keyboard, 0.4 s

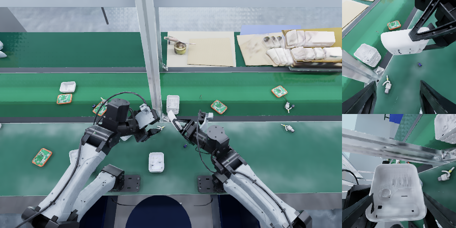R 34 662 305, -74 23 63, 32 95 3, 65. L -62 646 300, 70 60 39, 43 7 -90, 59. Camera 866, 1 88 47, 100 -1 0

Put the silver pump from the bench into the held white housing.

R> d30 f21 w7 i6 e2 l14 x6 L> f26 w13 k3 e1 j15 x19
